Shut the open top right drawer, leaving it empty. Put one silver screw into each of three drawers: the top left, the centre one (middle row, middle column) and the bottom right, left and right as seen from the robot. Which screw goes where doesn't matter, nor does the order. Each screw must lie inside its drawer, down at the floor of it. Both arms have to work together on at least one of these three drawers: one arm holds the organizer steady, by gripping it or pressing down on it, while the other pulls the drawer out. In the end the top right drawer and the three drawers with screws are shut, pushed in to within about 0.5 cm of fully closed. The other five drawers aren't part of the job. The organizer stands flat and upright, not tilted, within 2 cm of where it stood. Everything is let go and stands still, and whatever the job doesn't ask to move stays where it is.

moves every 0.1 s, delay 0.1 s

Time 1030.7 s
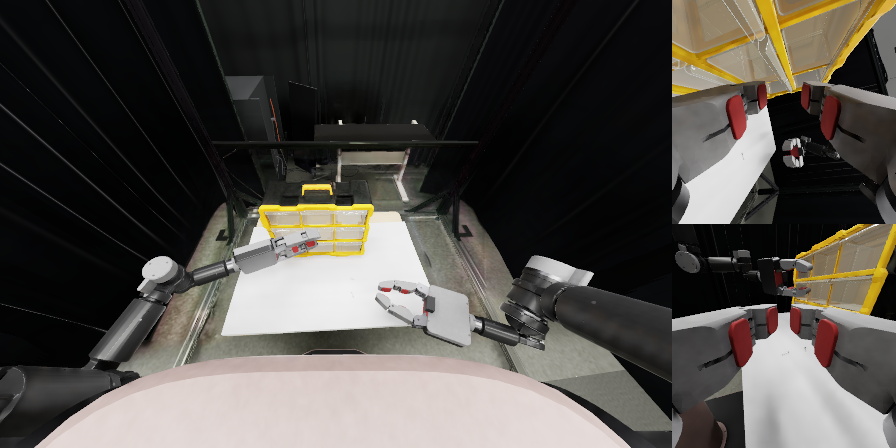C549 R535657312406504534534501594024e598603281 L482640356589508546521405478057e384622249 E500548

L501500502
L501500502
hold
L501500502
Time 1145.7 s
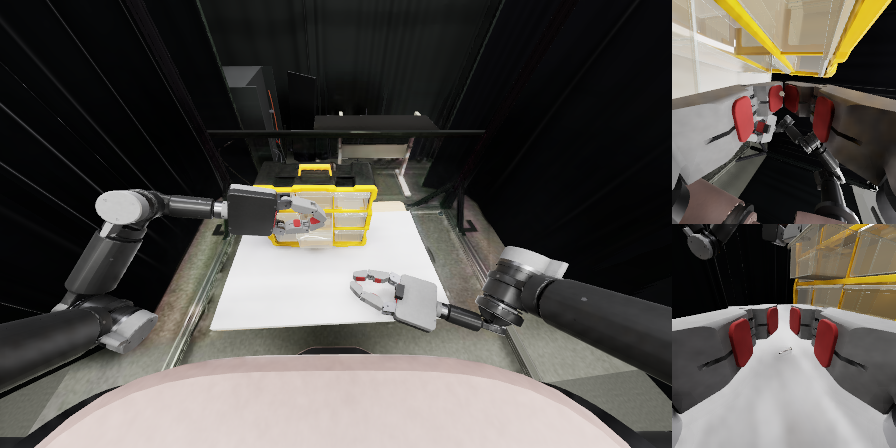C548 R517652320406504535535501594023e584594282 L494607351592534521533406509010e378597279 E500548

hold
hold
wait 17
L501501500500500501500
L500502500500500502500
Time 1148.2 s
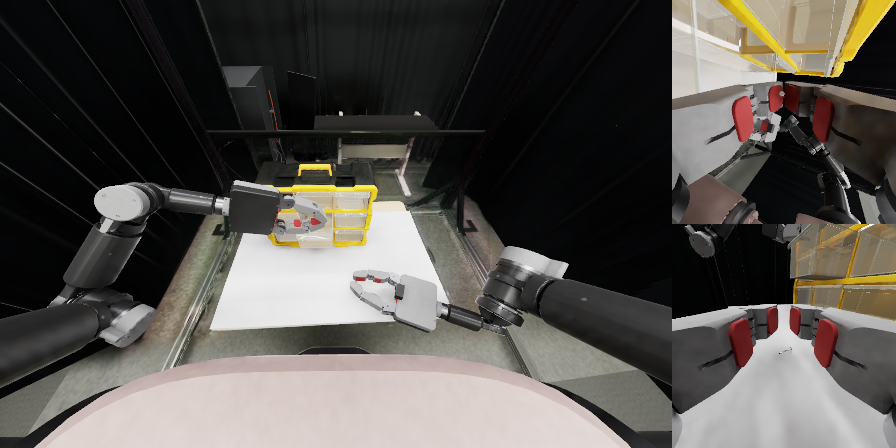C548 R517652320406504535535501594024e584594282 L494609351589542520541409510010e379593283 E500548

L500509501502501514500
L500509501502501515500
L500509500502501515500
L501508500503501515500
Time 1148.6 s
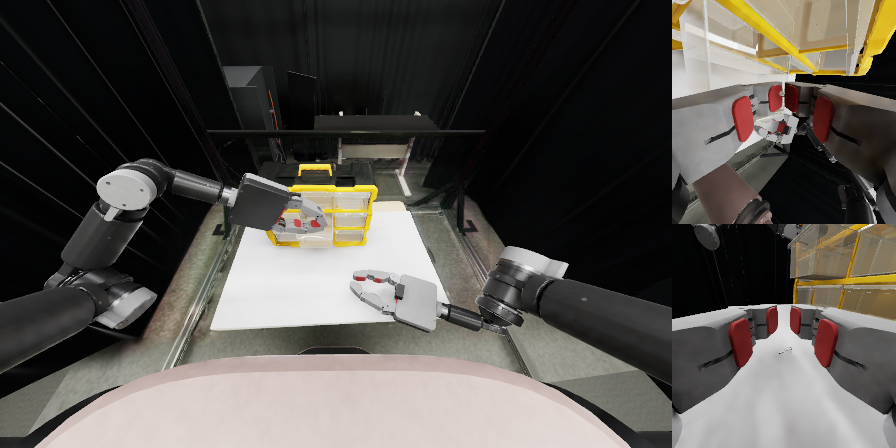C548 R517652320406504535535501594023e584594282 L493614351576561520561421508010e383582291 E500548

L500510500503502516500
L500510500502502516500
L501505500501501509500
L500504500502501507500
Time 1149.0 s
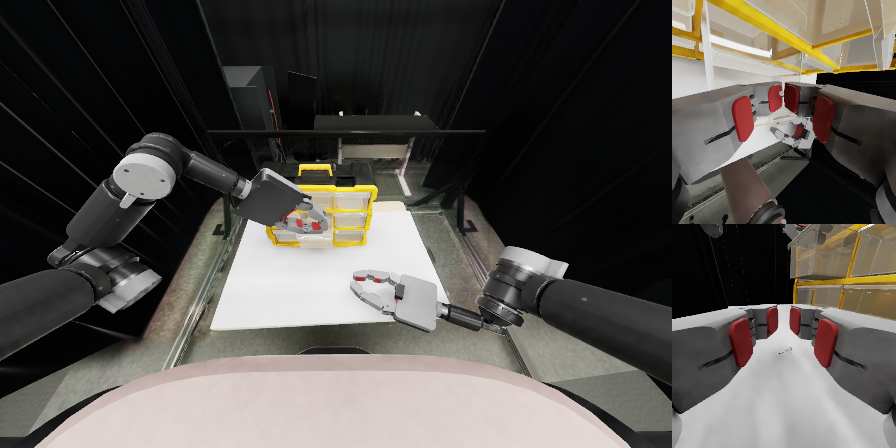C548 R517652320406504535535501594024e585594282 L493617351564574520575434504010e389573297 E500548

L498508500502500510500
L499507500502500510500
L499506500501501509500
L498506500501501508500e522497502
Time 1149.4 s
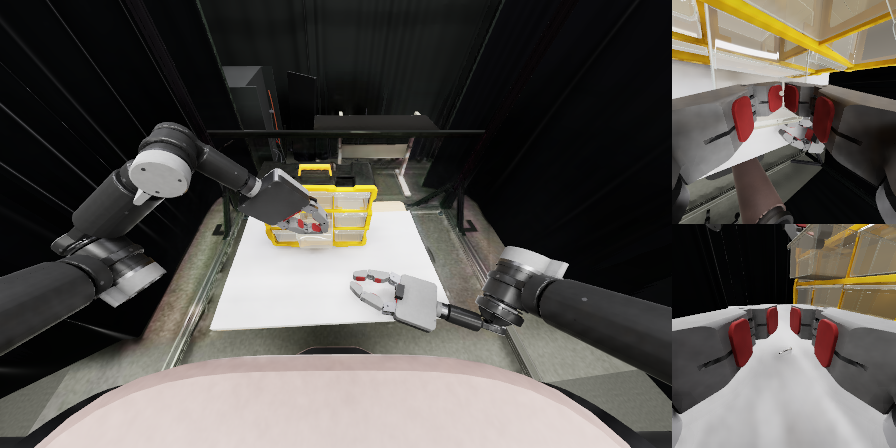C548 R517652320406504535535501594024e585594282 L492620351554582521583445503010e395568299 E500548

L499506500501500507500e522502501
L501505499501500506500
L500504499501500505500
L499504500501500504500
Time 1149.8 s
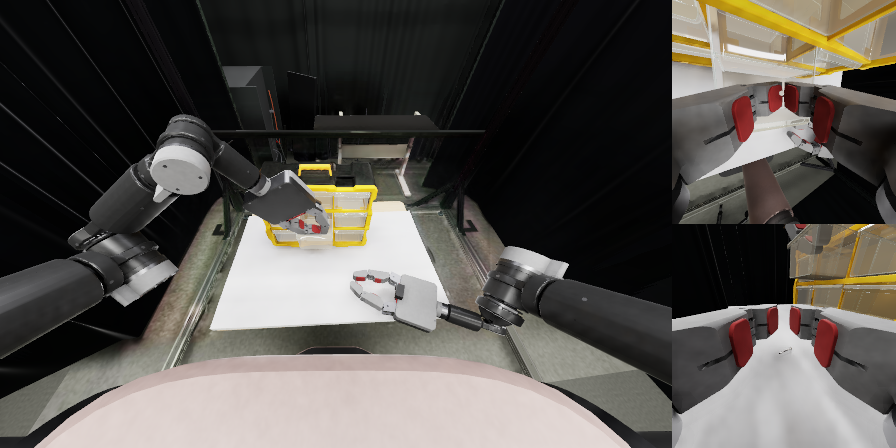C548 R517652320406504535535501594024e585594282 L491623351544587523589454502010e404566300 E500548

L499504500501500504500e516504499
L499504500500500504500e518506498
L501503499500501503500
L499503500501500503500
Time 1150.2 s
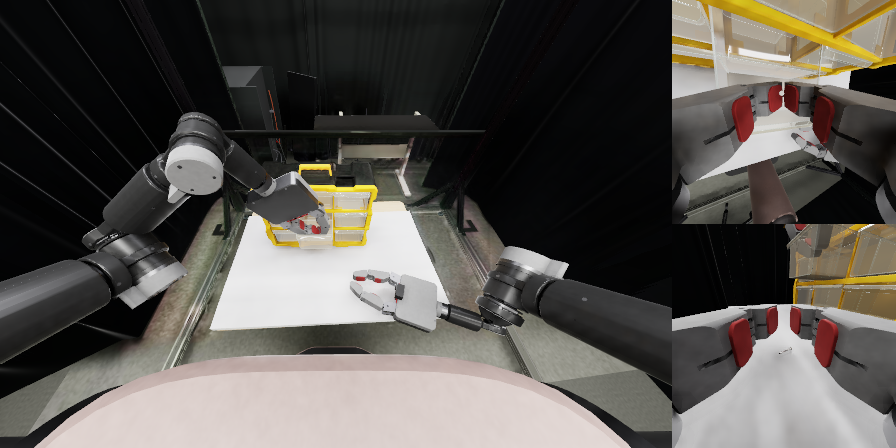C548 R517652320406504535535501594024e585594282 L490624351540589523591459502010e408566300 E500548

L499503500501500503500
L499503499500500503500e513504498
L499503500500500503500e514505497
L501503499
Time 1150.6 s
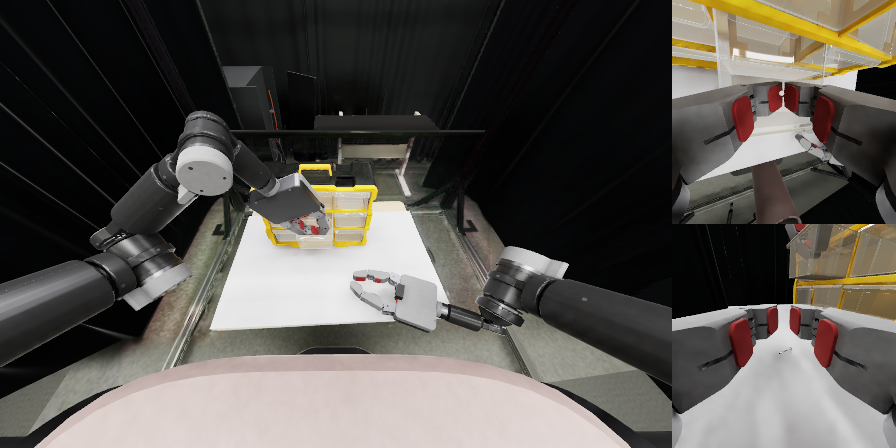C548 R517652320406504535535501594024e585594282 L489625351535590524593463501010e412565299 E500548

hold
L500501500500500502500
L499502500501500504500
L499502500501500504500e512500498
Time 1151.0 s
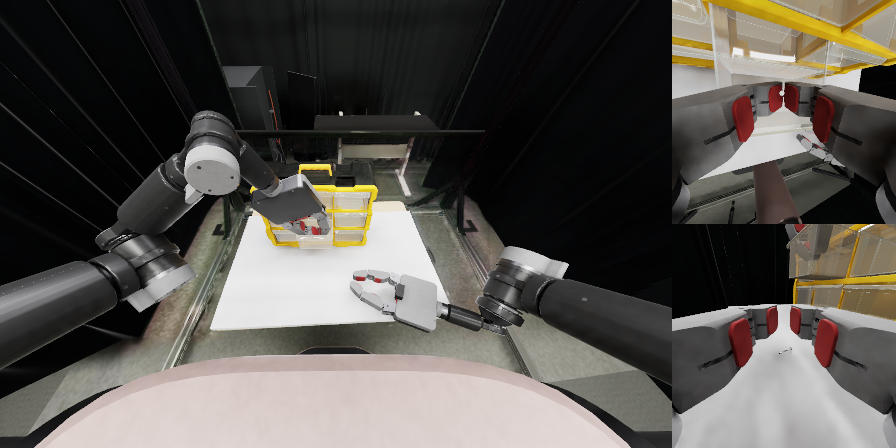C548 R517652320406504535535501594023e585594282 L489626351533591524594466501010e414565299 E500548

L499502500500500503500e512500498
L500502499500500503500
L499502500
L499501500501500502500
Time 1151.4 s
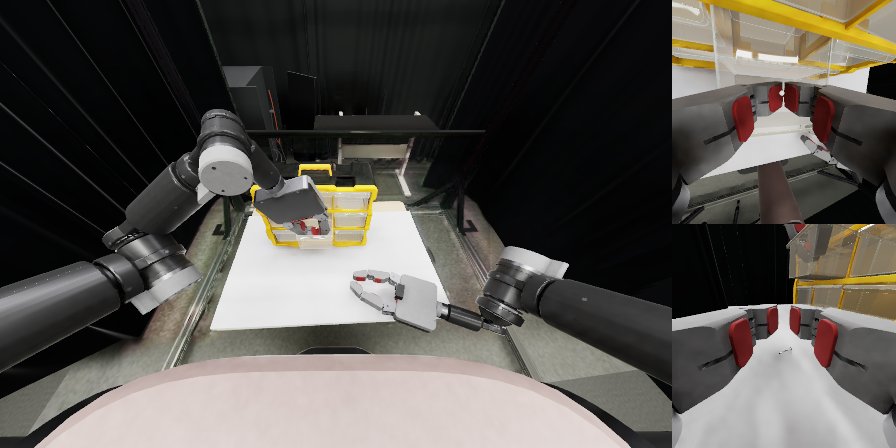C548 R517652320406504535535501594024e585594282 L488626351529593525595470501010e418564298 E500548

L499501500501500502500
hold
hold
hold
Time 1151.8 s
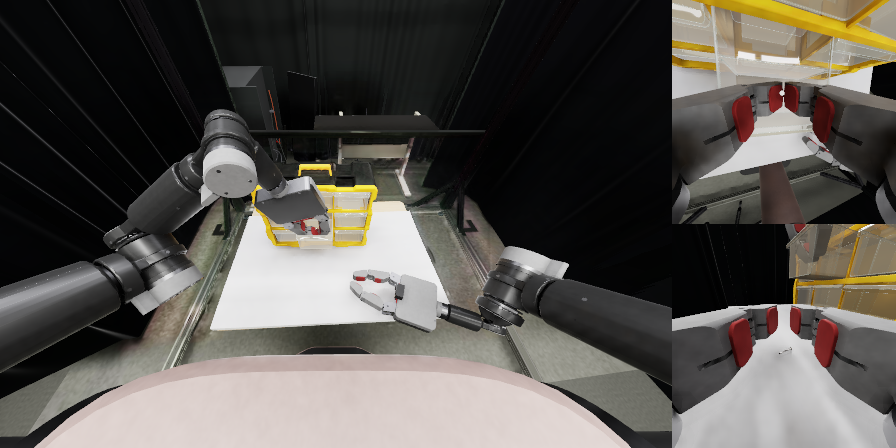C548 R517652320406504535535501594024e585594282 L488626351527593526596472500010e419564298 E500548

hold
hold
hold
hold
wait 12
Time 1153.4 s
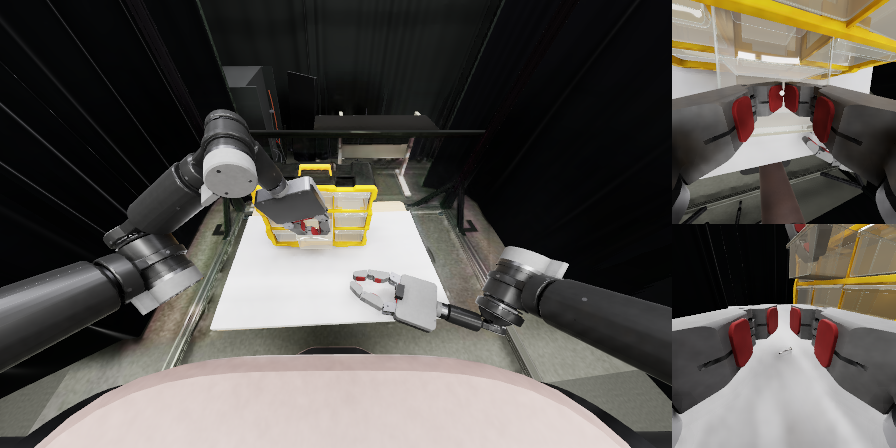C548 R517652320406504535535501594023e585594282 L488626351527593526596472500010e419564298 E500548

hold
hold
hold
hold
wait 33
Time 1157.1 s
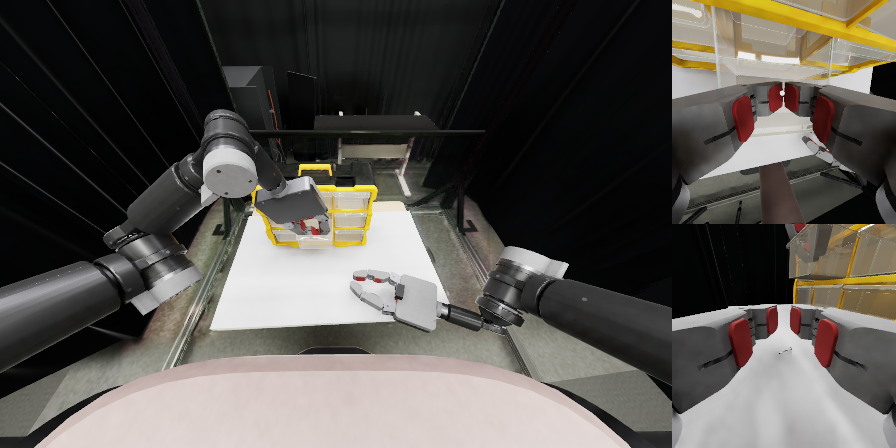C548 R517652320406504535535501594024e585594282 L488626351527593526596472500010e419564298 E500548

hold
hold
hold
hold
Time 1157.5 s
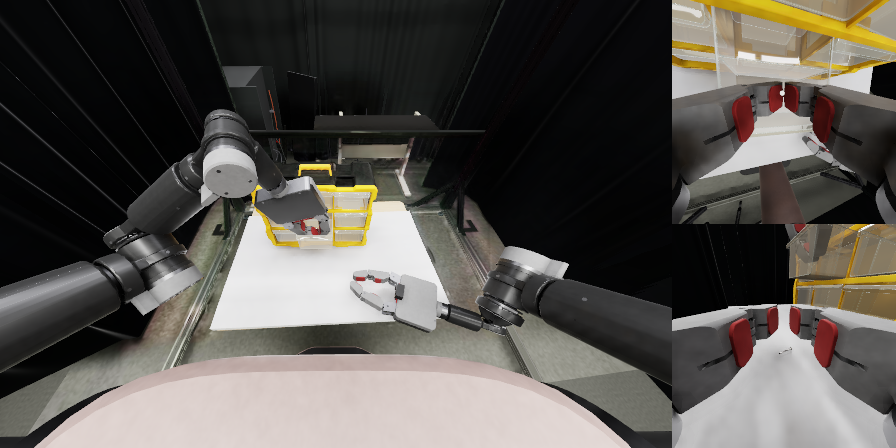C548 R517652320406504535535501594024e585594282 L488626351527593526596472500010e419564298 E500548

hold
hold
L500500500500500500509
L500500500500500500509
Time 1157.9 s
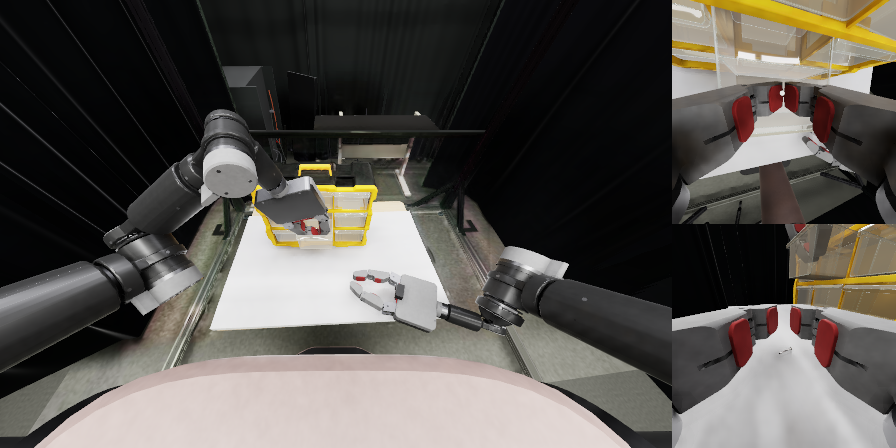C548 R517652320406504535535501594023e585594282 L488626351527593526596472500016e419564298 E500548

L500500500
L500499500
hold
hold
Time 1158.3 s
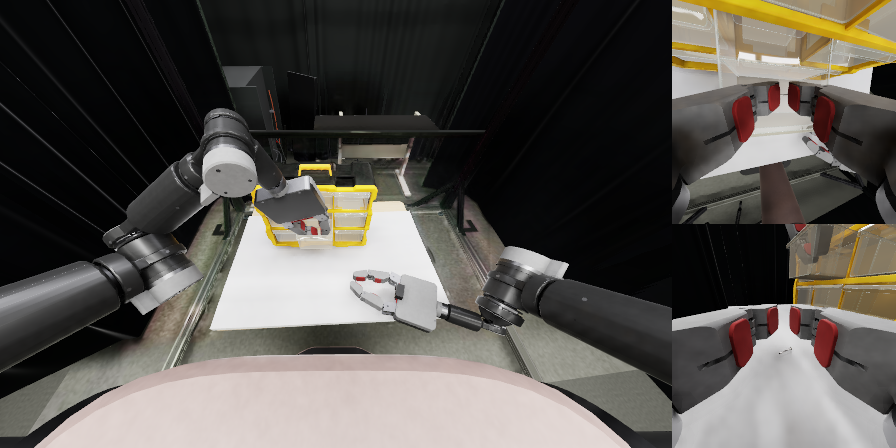C548 R517652320406504535535501594024e585594282 L488626351526593526596472501019e419563298 E500548

hold
hold
hold
hold
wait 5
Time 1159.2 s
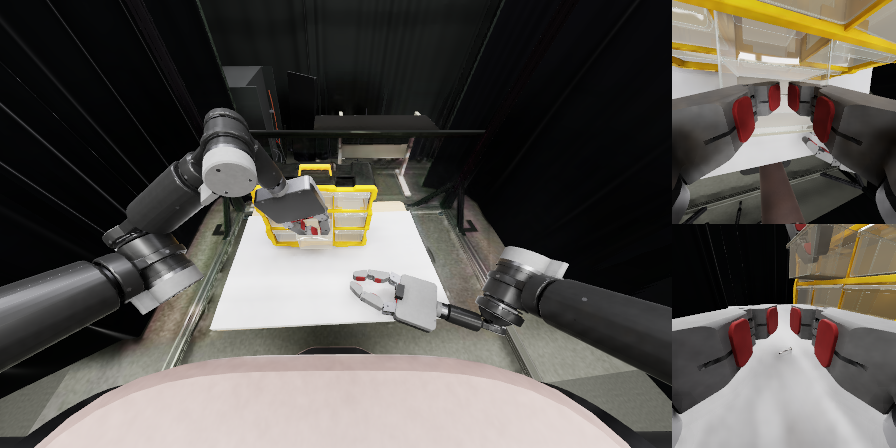C548 R517652320406504535535501594024e585594282 L488626351526593526596472501019e419563298 E500548

hold
hold
hold
hold
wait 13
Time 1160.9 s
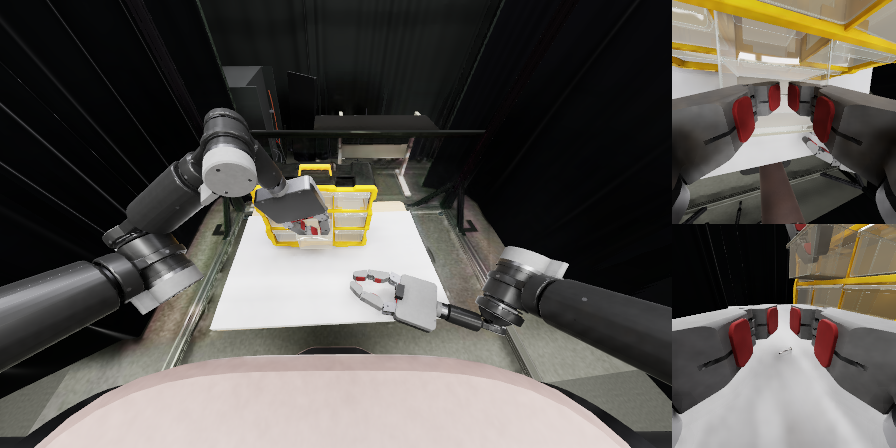C548 R517652320406504535535501594023e585594282 L488626351526593526596472501019e419563298 E500548

hold
hold
hold
hold
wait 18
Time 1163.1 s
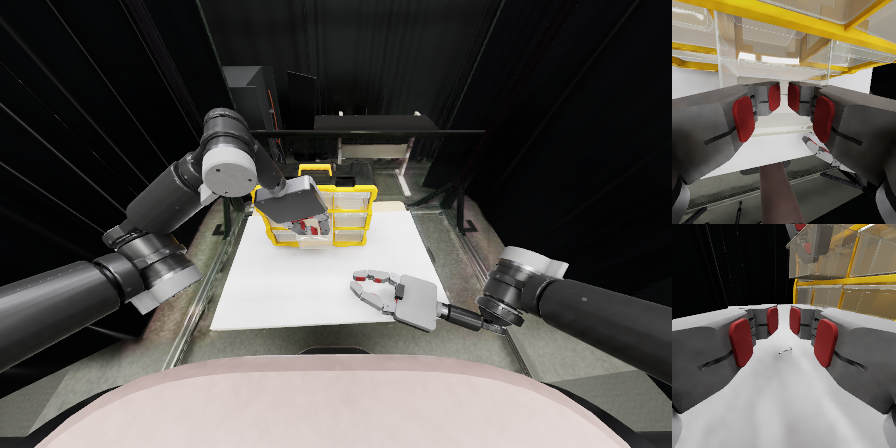C548 R517652320406504535535501594024e585594282 L488626351526593526596472501019e419563298 E500548

hold
hold
hold
hold
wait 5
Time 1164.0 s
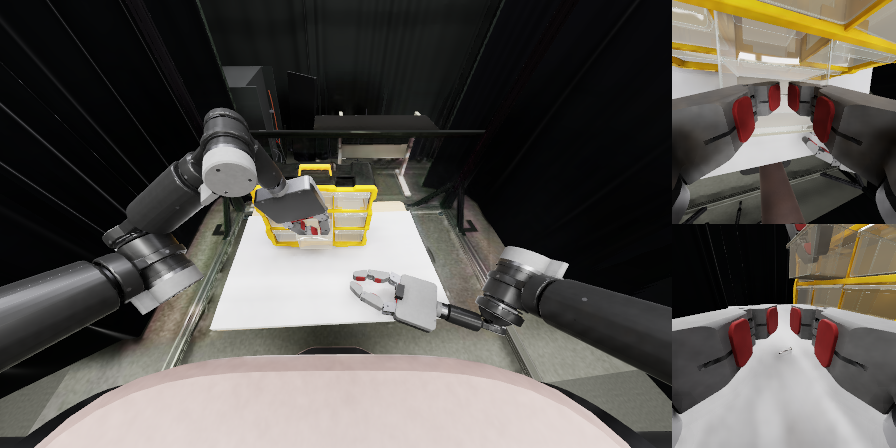C548 R517652320406504535535501594024e585594282 L488626351526593526596472501019e419563298 E500548

hold
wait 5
L500495500
L499489500
L499488500
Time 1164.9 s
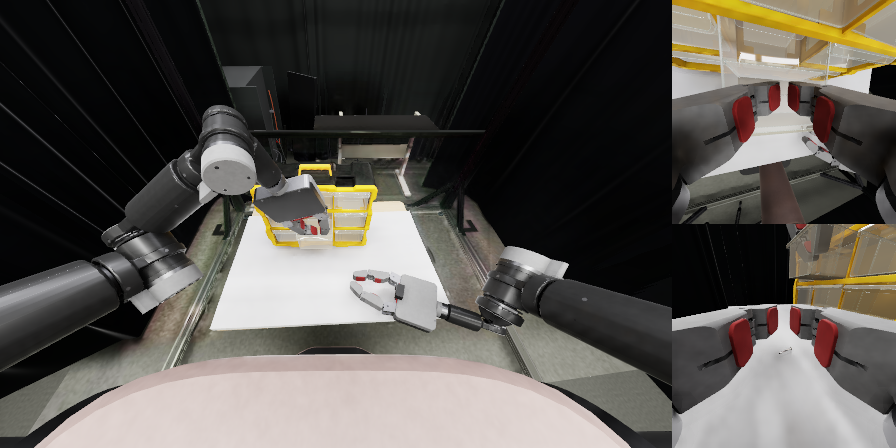C548 R517652320406504535535501594023e585594282 L488624352526593526596472501019e419562298 E500548

L499487500
L499486500
L500486500
L500489500
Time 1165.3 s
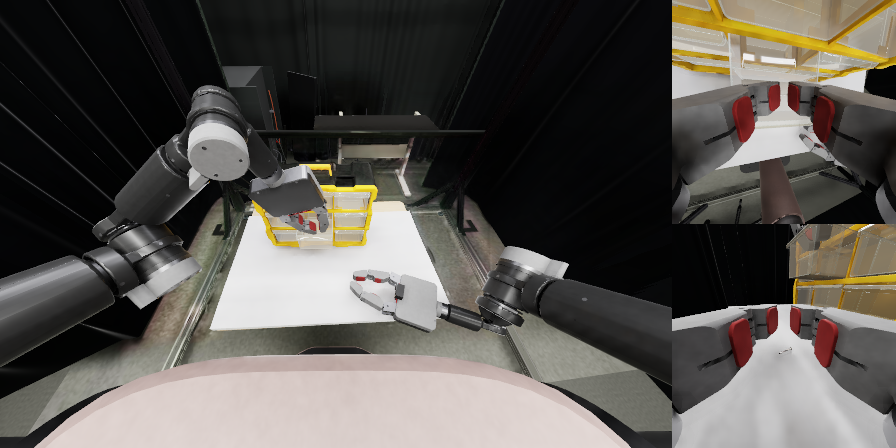C548 R517652320406504535535501594024e585594282 L487619352526593526596472501019e420558298 E500548

L499489499500501499500
L499488498
L499487498500500498500
L500486498
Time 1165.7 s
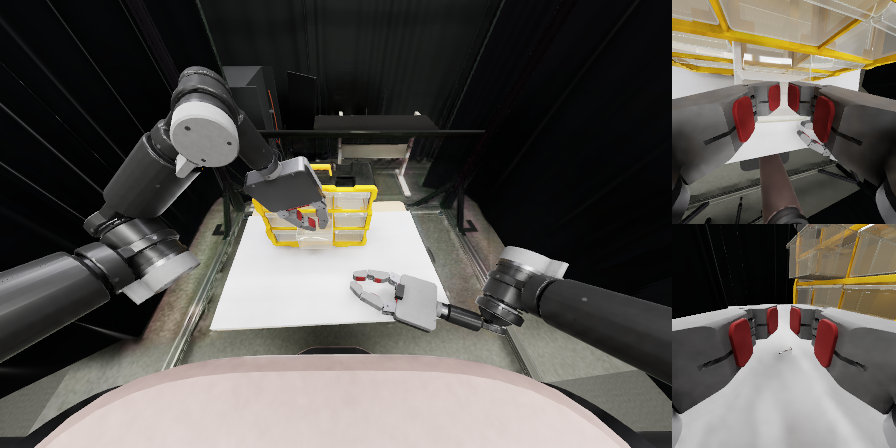C548 R517652320406504535535501594023e585594282 L487614351528593526596471500019e420555298 E500548

L500490499e503500499
L499495494e503506499
L500497488
L500497486
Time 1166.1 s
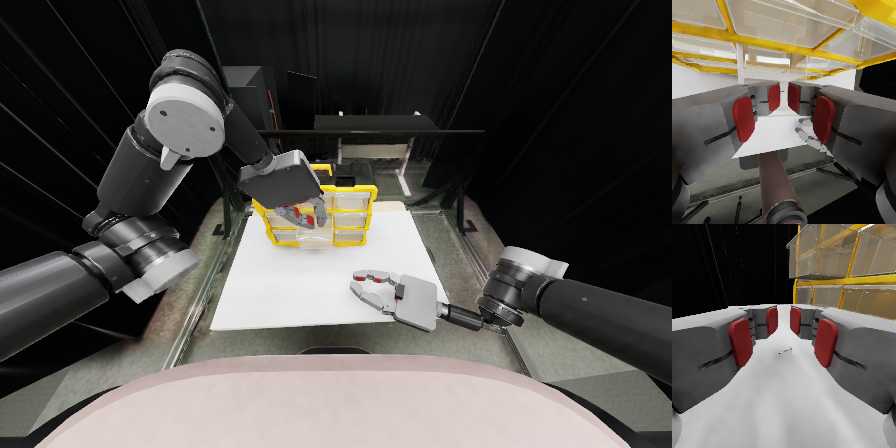C548 R517652320406504535535501594024e585594282 L486610349528592526596470500019e420555298 E500548

L500497486501501499500
L500499492
L499501492
L499501489
